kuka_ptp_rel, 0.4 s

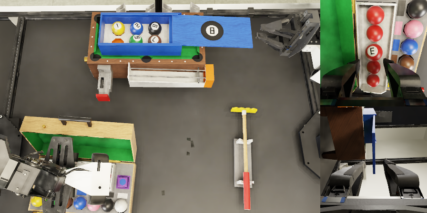R joints -88 15 51 -87 -91 -67, 260 -254 153, 1 100 6, 0 -6 100, 29. L joints -22 -9 39 11 60 -22, -66 201 94, 14 -7 -99, -99 6 -14, 38. Camera -144 -2 782, 33 0 -95, -1 -100 -1

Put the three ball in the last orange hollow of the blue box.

R: GRIP(29.3)
L: PTP_REL {A1 -0.02, A2 0.18, A3 0.20, A4 0.03, A5 -0.36, A6 -0.09}
L: GRIP(38.2)
